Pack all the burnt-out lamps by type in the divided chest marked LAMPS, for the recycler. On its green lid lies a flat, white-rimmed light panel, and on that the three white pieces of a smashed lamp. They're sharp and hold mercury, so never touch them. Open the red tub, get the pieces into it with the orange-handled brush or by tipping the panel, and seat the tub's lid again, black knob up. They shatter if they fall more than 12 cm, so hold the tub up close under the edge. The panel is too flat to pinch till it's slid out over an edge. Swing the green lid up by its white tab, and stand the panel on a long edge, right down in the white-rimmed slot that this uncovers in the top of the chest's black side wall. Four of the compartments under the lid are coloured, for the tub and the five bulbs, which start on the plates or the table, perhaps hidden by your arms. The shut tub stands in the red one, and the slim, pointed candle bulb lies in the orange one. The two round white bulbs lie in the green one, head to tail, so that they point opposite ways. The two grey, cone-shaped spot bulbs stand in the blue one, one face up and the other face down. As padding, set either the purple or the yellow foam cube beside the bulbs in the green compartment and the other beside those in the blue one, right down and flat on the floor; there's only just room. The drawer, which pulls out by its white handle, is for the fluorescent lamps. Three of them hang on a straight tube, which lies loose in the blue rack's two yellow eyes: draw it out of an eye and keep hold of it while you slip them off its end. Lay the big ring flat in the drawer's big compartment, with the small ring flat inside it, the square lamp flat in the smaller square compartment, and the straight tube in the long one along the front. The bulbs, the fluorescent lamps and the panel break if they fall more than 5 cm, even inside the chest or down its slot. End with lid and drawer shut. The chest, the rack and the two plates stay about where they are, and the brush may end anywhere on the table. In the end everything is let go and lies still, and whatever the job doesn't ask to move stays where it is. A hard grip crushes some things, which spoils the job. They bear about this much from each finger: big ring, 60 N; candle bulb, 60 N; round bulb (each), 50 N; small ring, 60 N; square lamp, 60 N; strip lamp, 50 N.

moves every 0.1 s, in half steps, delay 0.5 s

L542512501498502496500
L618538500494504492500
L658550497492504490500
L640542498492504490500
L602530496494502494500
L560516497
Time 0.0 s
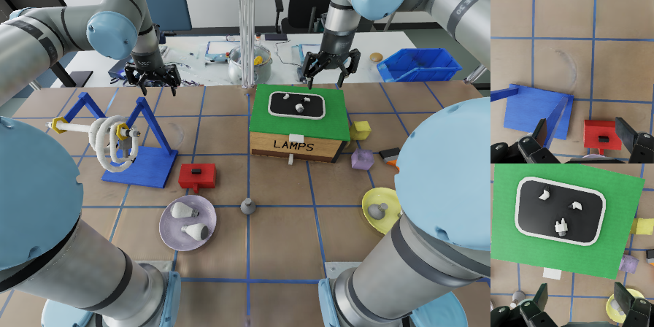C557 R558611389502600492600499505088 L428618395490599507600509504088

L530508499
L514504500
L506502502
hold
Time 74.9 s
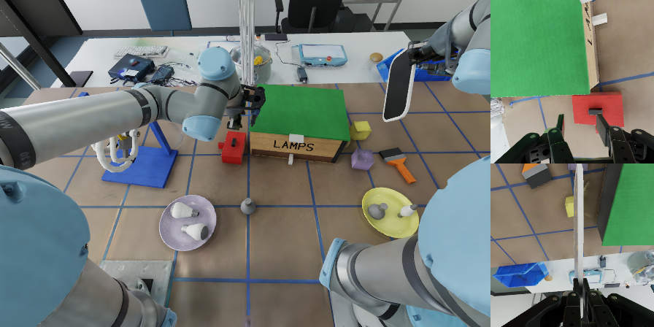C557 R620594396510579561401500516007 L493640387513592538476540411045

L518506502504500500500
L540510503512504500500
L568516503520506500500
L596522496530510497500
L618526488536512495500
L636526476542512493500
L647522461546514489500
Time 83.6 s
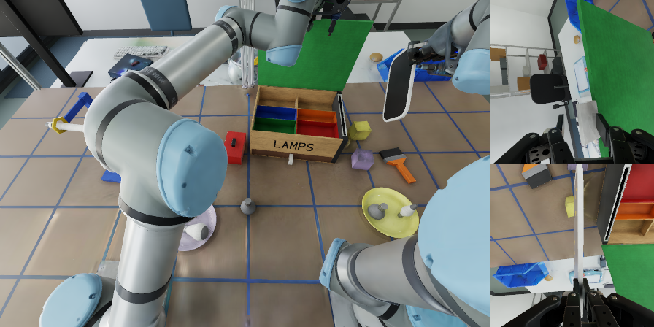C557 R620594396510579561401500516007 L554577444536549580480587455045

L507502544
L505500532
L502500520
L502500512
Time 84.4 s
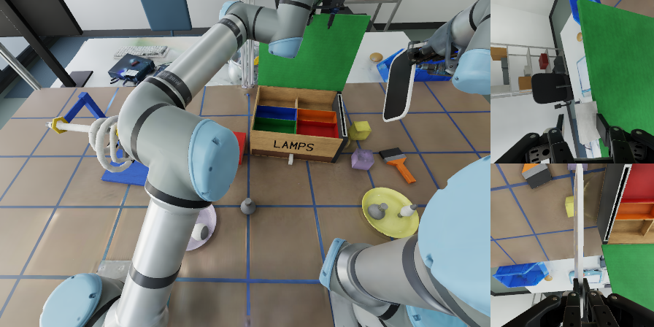C557 R620594396510579561401500516007 L556577455536548580480588456045

L488478472
L487476470
L488478472
L490480474
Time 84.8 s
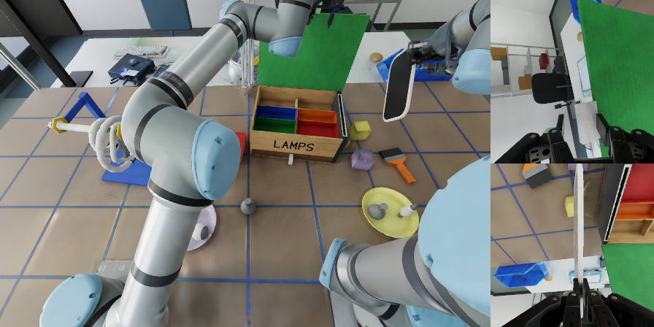C557 R620594396510579561401500516007 L556578456536548580480588456045

L492480476502500498495
L492482478502500498495
L492482480502500498495
L494484480
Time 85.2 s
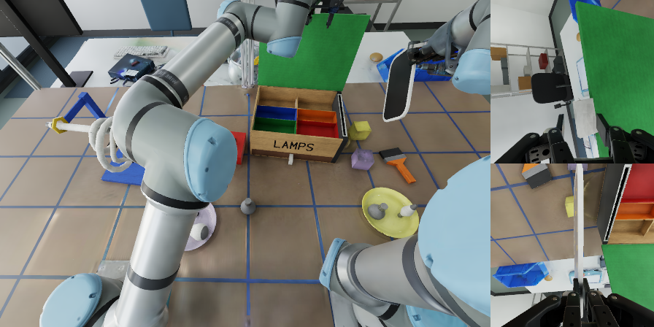C557 R620594396510579561401500516007 L554576453536548580480588456045

L494484482
L496486484
L496486484
L496486486
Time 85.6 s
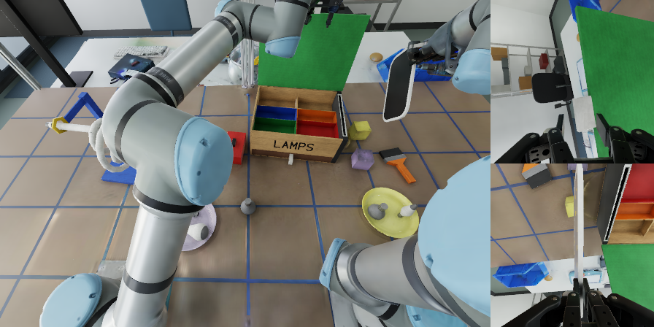C557 R620594396510579561401500516007 L553575451536548580480588456045

L496488486
L496488488
L496488488
L498488488
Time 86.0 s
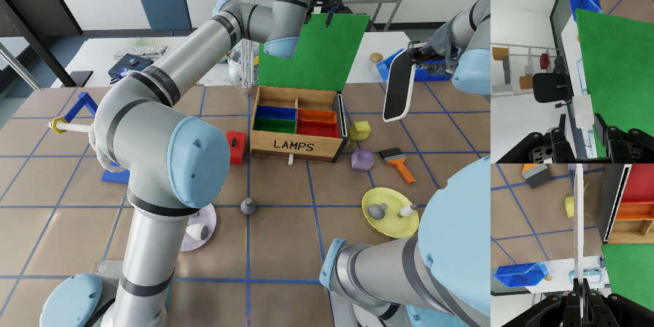C557 R620594396510579561401500516007 L552574449536548580481588457040

L498488490
L498490490
L498490490
L496490490
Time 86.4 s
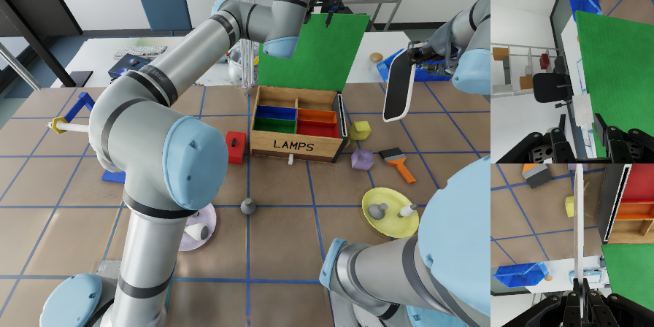C557 R620594396510579561401500516007 L552573448536548580481588457040

L496490490
L496488490
L498488490
L498490490
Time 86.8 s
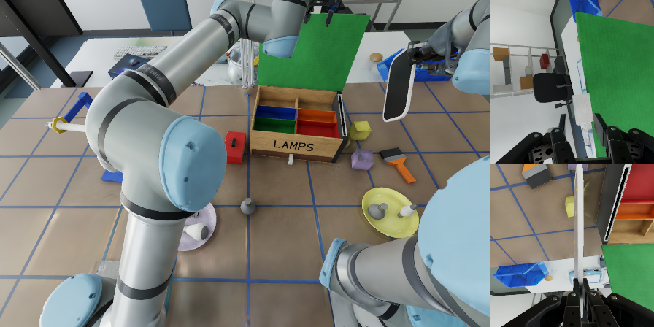C557 R620594396510579561401500516007 L552573447536548580481588457040

L498490492
L498492492
L500492494
L500492496
